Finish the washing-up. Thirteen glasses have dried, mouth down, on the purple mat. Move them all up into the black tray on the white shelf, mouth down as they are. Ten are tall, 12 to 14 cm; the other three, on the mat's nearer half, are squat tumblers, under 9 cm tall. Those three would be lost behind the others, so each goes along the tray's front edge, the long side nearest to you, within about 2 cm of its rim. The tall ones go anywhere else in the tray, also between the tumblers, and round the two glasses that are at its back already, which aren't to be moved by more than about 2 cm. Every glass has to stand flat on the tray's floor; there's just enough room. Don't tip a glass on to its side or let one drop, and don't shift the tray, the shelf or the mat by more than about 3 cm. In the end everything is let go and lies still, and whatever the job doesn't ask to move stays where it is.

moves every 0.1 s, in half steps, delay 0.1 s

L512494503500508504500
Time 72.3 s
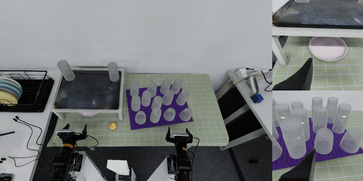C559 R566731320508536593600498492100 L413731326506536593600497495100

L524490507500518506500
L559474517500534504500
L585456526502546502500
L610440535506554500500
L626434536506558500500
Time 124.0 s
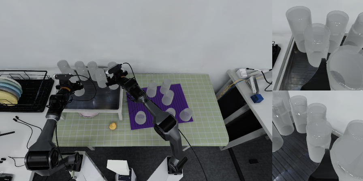C559 R464693394445550567578501563060 L409695382499554584600500502060

hold
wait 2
R492504508 L499504512
R485510517 L497506524
R483526517 L497520526
R487542515 L495532522
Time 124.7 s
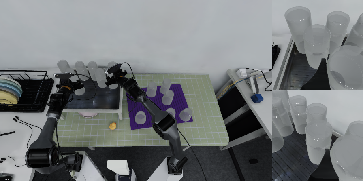C559 R462695396445550567578501563060 L409695385498554584600500502060

R492542508 L497534512
R494538504 L498538504
R498528504500498500490 L500534498
R498520502 L500528496
R500512502502500500514 L500520496496500500514
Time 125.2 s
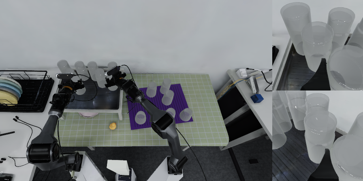C559 R461701397445551567578501563060 L408700387498553585600500502060

R500510502500500500508 L500516496496500498508
R500512500 L500514496
R504520498 L500520492492500500500
R504524498496500496500 L500524490492500500500
R504524498496500496500 L500524490490500500500
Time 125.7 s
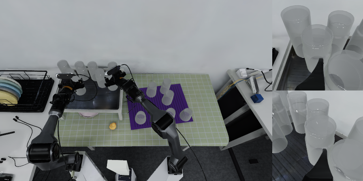C559 R461700397444547568577501564068 L409699388499551586600500502068

R504524498496500496500 L500524490490500500500
R506516490496500496500 L500522490492500500500
R509504486 L500518492494500500500
R519482471 L499508486
R524462461 L499496480496500500500
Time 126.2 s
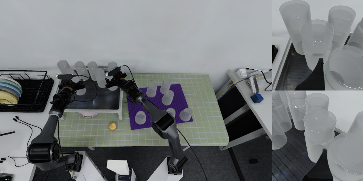C559 R462701396445549567577501563068 L408701387499553585600500502068

R554452447498502498500 L500474464
R579448438498506498500 L502456452
R609472437500508500508 L523436435500506500500
R632494444500512500508 L547422424500514498500
R642524461502514502519 L589422430500528500506
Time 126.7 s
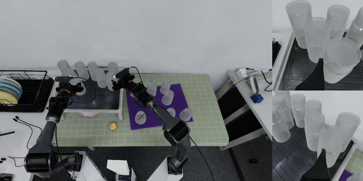C559 R477691384446548569579501561073 L410695378499555583600500501068

R641542471504516502515 L623428440500538500506
R637558482506522504509 L646448457500546498513
R636566488508526504500 L655464469500548498511
R634570494508528504500 L657480485500548500506
R634572498508530504500 L662492494500546500500
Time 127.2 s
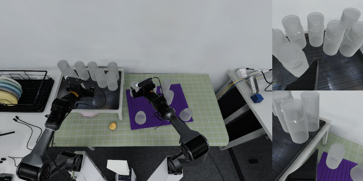C559 R508700379457545578588500548091 L437684367524556579596500471083

R632576500508532504500 L653508509500536500500
R632578500508534504500 L645514515500526498500
R632580502508536504500 L623512522502510496500
R630580504508536502500 L603510525504498496500
R626582504506534502500 L587512526504490496500
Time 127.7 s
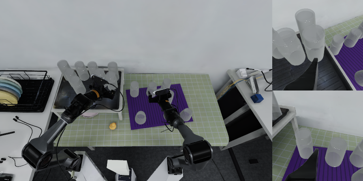C559 R537716378477540589597501525091 L466689368539559571588500452084

R624586504504534500500 L577514526504484496500
R606578503502530502500 L573520529502478496500
R586566502502524500500 L570526531502474496500
R560548501500516500500 L570540539500466496500
R540536500498510502500 L574550545500458496500
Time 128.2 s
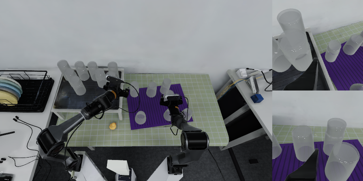C559 R560730379497537593600500503091 L481695374529558576593500464084

R520524499498506502500 L575572555500448496500
R506520498 L575588563500440498500
R500518496 L563604567500442498500
R498516496 L551610566500448498500
R498516496 L531598557502464498500
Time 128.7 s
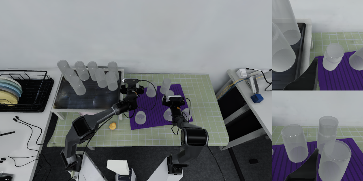C559 R564732379501535594600500499091 L497714386501559581600500499084

R498516496 L518584547504478498500
R498514498 L512554534504488498500
R498508498 L507530526504494498500
L503508518504496498500
L501494512
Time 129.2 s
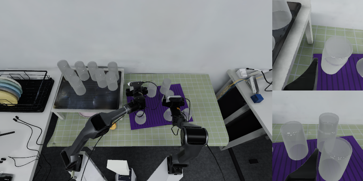C559 R564734379501537593600500499091 L501731393490560580599501512084

L502490508
L502490506
L500492506
L500494504
L500496504
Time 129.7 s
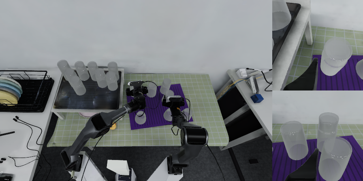C559 R564734379501537593600500499091 L502730394490559580599500512084

L498498502
L498498502
hold
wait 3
R500508508 L498508508
R499516518 L499516516
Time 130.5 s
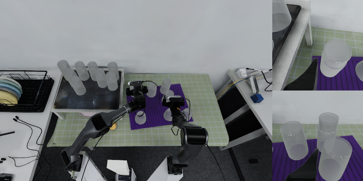C559 R564734379501537593600500499091 L502730394490558581599499512084

R498530536 L496534534
R496536552502498500500 L496546548
R497532554 L496546548
R496526550 L500540542
R496516540 L503528532
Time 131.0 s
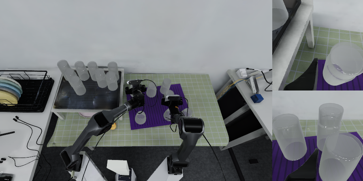C559 R565743385501539592600501499091 L499738402488558580599500515084

R496510534504496498500 L507518524
R495504526 L509512518
R495500522 L509508512
R497496516504498500460 L508504508502504500460
R497492512504498500460 L506502504502504500460
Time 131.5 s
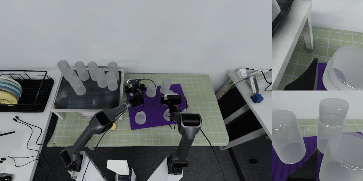C559 R565747390501539592600501499084 L499742406488558580599500515076

R496490510504498498470 L506500502502504500471
R496490508504498498480 L506500502500504500480
R496490508504498498480 L504500502500502500480
R498490508504498498479 L504500500500502500480
R498470508 L508480500
R498450508 L512458497
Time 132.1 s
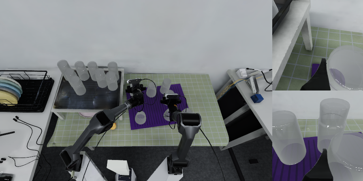C559 R564747390500539592600501499068 L499742406489558581599500514060

R500434506 L514442497500502498490
R500420506508498498490 L510426498
R500434508510498500490 L506434496
R498454508508498500490 L504452496
R500470506508500500490 L504466496
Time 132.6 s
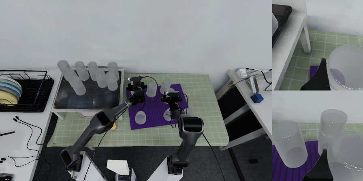C559 R564740390500540592600501500068 L501737407489559580599501513060

R502472506508500500490 L506468496
R502472506508500500490 L506468496
R502472506508500500490 L506468496
R502474506508500500490 L506460490
R502482506 L505452484504504498490
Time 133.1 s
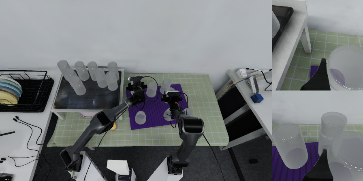C559 R564739390499539592600501500068 L501735406489559580599500513060

R500488504 L505424468504508498490
R500492502 L504406454502512500490
R500496502 L501386438502522500490
L501376428500532500490
L492372424500544502490
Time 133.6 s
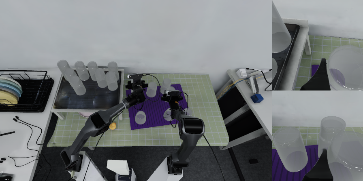C559 R564737391499537593600500500068 L501718398496558581600500506060

L489372426502554502490
R488492497498498500490 L473386425504558500490
R478484493498494500490 L461398426504560500490
R449460482498488500490 L443420435502552500490
R423444474498480500490 L431436441502546500490
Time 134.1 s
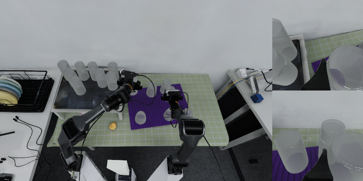C559 R563734391499536593600500501068 L495692382524559577595500470060

R396432463496474498490 L423456447502538500490
R384428457494470498490 L420468450504532498490
R376428454494466498490 L406476452504524498490
R376428454494466498490 L396480455504516496490
R372430454494466498490 L382484457504502496490
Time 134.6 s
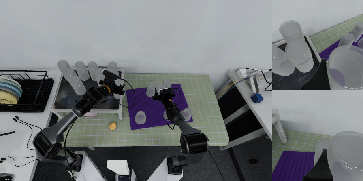C559 R541717384480535591598500521068 L475683370540561569586501449060

R370434454494464498490 L374490460506490494490
R366440454496462498490 L366498466504478494490
R366444454496462498490 L362506470504470494490
R362450456496462498490 L361514476502464494490
R360452456496464498490 L361518480502460496490
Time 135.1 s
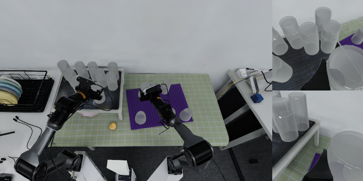C559 R510700375454535582587500549068 L442682361529559575593501463060

R356462461496464498490 L359522489502456496490
R352476465494466496490 L358524495502454496490
R348492471494468494490 L356526505502452496490
R347500475494472494490 L357526515504450496490
R353506483496478496490 L359526535506452496490
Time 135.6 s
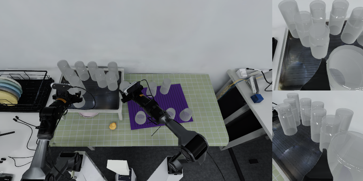C559 R482692369437535570574500567068 L413687358505561579600502492060

R361510488496484496490 L362524554508454496490
R386514497496494496490 L382524584508466496490
R404518502496504496490 L401524605508474496490
R411520514496516496490 L435512609510486498490
R409520524496526498490 L459498606512494499490
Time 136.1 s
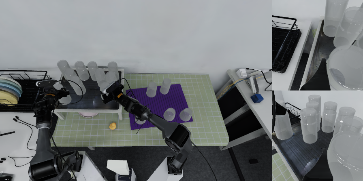C559 R455692368432536564569501573068 L389695369485562577598502517060

R406520544498526498490 L476490581512496499490
R405524560498520496490 L485488561512498497490
R425522570498516494490 L490488539510498498490
R445522571498512494490 L493490526510498498490
R468520554498508492490 L495490520510498498490
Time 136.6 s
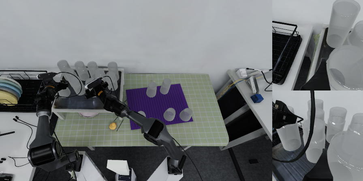C559 R433695378439534571576503565068 L385696380485561578598501519060

R484516539498506492490 L495488518510498498490
R497514520498504494490 L495488518510496498490
R502510508498504494490 L493490516510496498490
R506508502 L495490514508498498490
R506506500 L496494508
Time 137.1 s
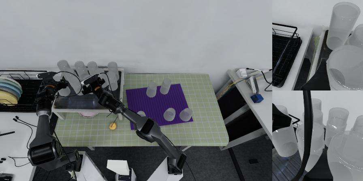C559 R429697385441536572578502563068 L385695382484559579598500519060

R504508500 L500498504
R504508500
R504506500
R502504500
hold
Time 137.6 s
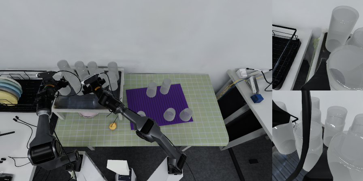C559 R430697385442537573579501562068 L385694383485558580598499519060

hold
hold
R492508504 L494504510
R484514511 L491508520
R484532511498498498490 L491520522
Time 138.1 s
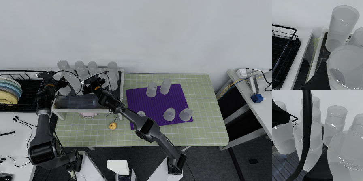C559 R430698385443537573579501562068 L385695384485558580598499519060

R490548506 L491530518
R494548502496498498490 L494530510502498500490
R496540502 L496534502
R498526502500498500490 L498530498
R498516504 L500526498
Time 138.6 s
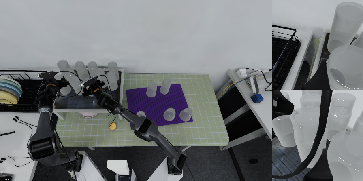C559 R428706386443540571578501562068 L383700387484557580598500519060

R500510502502498500514 L502518498498498500514
R502508502500498500508 L502512498498498500509
R502508502500498500505 L500508498498498500505
R504518502 L504516494494502498500
R504528502496502496500 L506518494492502498500
